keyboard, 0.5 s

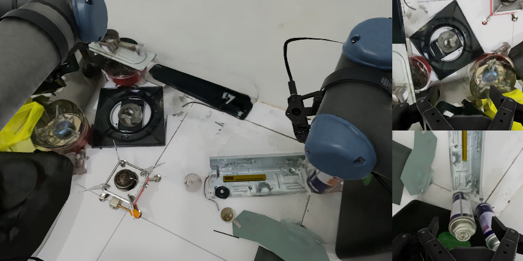R 273 552 259, 17 99 0, -1 0 100, 87. L -309 545 473, 0 100 0, -50 0 -87, 87. Camera 766, -1 87 49, 100 1 0

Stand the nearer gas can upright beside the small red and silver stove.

R> d29 f3 s1 l1
